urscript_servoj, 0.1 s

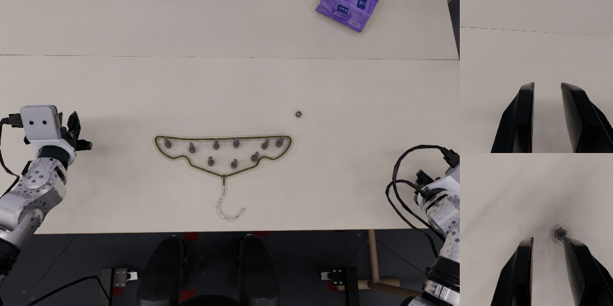R joints -28 -56 -5 28 79 58 -35, 330 -391 45, 48 -31 -82, -57 -82 -2, 24. L joints -6 74 -17 -6 -84 11 26, 339 334 93, 85 21 -49, 24 -97 0, 22. Camera 151 24 719, 26 -1 -97, 15 -99 5
servoj([-0.4954, -0.9688, -0.0796, 0.4865, 1.3834, 1.0059, -0.6114]) # right
rq_move(180) # right
servoj([-0.0999, 1.2972, -0.2906, -0.1061, -1.4689, 0.1851, 0.4474]) # left
rq_move(186) # left

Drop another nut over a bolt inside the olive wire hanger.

servoj([-0.5103, -0.9845, -0.0628, 0.5504, 1.3438, 0.9846, -0.5713]) # right
rq_move(178) # right
